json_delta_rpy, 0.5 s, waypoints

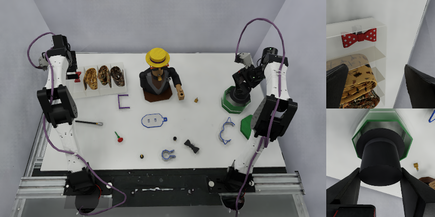R 422 -396 142, 38 30 -88, -63 78 -1, 69. L 567 442 110, 44 34 -83, 85 14 51, 85. Camera -170 17 962, 50 -3 -87, -2 -100 3

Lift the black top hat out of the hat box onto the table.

{"right": {"position": {"x": 33.4, "y": 45.0, "z": 27.5}, "rotation": {"roll": 1.6, "pitch": -1.0, "yaw": -3.2}, "grip": 0.31}, "left": {"rotation": {"roll": 0.1, "pitch": 0.0, "yaw": -0.1}, "grip": 0.94}}
